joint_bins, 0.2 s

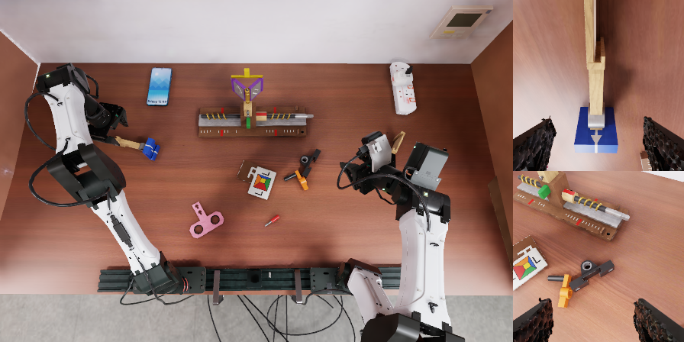R joints -19 65 50 -40 -39 -36, 296 -242 211, 63 44 -64, 52 -85 -8, 52. L joints 24 143 137 -90 7 -50, 422 424 101, -3 -15 -99, 97 -24 1, 61. Camera 38 5 903, 31 0 -95, 0 -100 0

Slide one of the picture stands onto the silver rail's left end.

128 128 128 128 128 128 149 125 121 97 151 125 127 180
